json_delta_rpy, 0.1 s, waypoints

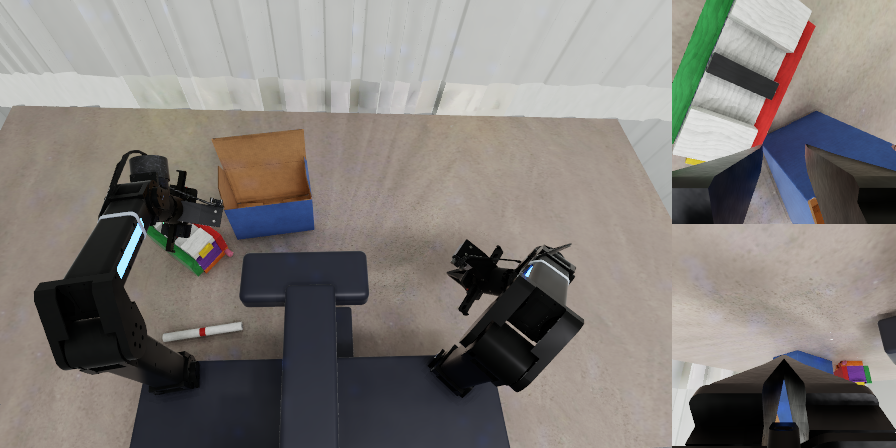R 224 -306 134, 43 55 -71, -78 62 1, 0. L 367 285 174, 43 -4 -90, 89 -16 43, 32. Camera -97 -32 945, 49 -2 -87, -2 -100 1

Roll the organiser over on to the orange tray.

{"right": {"position": {"x": -0.3, "y": -0.2, "z": 0.0}, "rotation": {"roll": 0.1, "pitch": 0.0, "yaw": -0.1}}, "left": {"position": {"x": -3.0, "y": 9.5, "z": -6.1}, "rotation": {"roll": -8.2, "pitch": 3.1, "yaw": 9.4}, "grip": 0.39}}
